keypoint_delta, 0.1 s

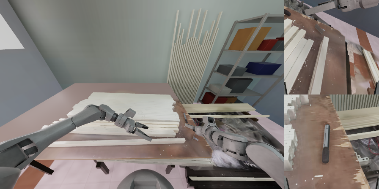R 424 569 407, 16 67 73, 98 0 -21, 119. L 42 520 319, 87 47 -13, 8 -41 -91, 118. Base. Camera 652, 0 54 84, 100 0 0

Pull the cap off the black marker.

R500500500504500499496500501 L500500500500500500500500500 B510501500
